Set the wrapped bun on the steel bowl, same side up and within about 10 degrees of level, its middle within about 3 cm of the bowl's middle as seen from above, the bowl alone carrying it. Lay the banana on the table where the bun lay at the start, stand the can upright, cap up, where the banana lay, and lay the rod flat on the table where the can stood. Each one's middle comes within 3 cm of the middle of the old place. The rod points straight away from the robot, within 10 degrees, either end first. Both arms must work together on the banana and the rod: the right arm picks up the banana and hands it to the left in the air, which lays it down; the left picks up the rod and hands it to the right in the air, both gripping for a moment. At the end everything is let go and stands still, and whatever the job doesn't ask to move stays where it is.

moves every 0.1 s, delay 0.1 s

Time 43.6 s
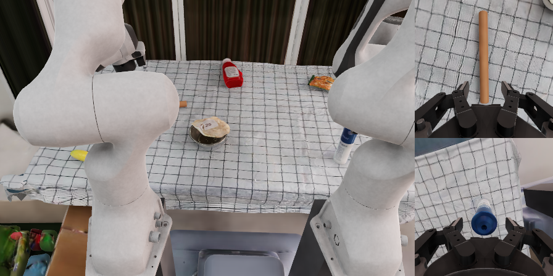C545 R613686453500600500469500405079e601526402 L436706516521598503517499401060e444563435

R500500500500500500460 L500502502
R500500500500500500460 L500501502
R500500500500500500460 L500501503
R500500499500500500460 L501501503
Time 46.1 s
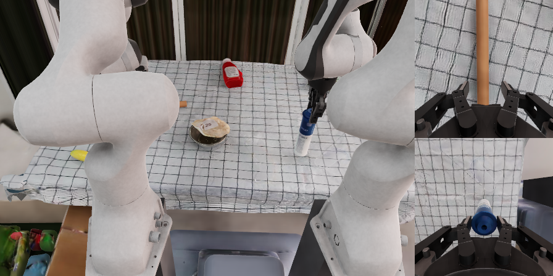C545 R579680456498600500493500400047e588522398 L436720516520598502517498401060e445573439

R470484495500493498490 L503504505
R468485496500492498490 L503505505
R467485498500491497490 L503505505
R462486500500490497490 L504506505
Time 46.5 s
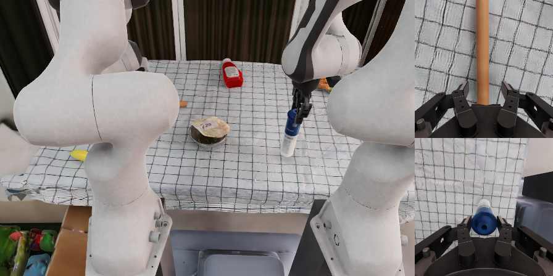C545 R567679455498600500502500400047e584522399 L436721516519598502517498402060e444574439

R471486500500493497490 L504505505
R468489501499493498490 L504503505
R466492501499492498490 L503501505
R461495502499490498490 L503500505
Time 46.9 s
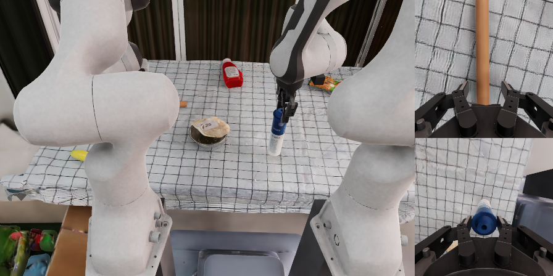C545 R556678455498600501510501401047e580522399 L436722516519598502517498402060e444576440

R470496502499493498490 L503500505
R470502502499493498490 L503500505
R473505502499494499490 L503500504
R475508502499494499490 L502500503
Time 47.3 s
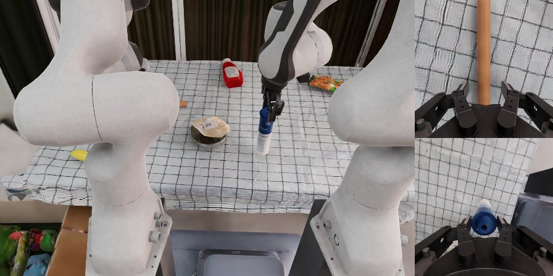C545 R545678455499600501519501402047e577523400 L437722516520598503518499402060e444576440

R480507503499495499490 L502501503
R484508504499496499490 L501501502
R489508505
R491507505
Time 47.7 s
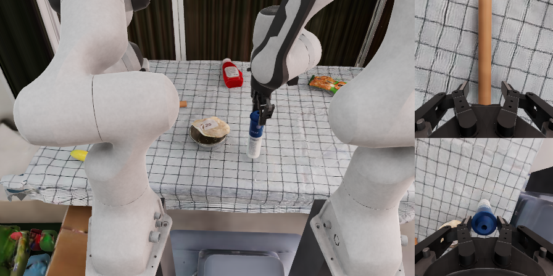C545 R539681455499600500523501403047e575525403 L437722517520598503519499402060e445576440

R493506505
R494503504
R495503504
R496503504
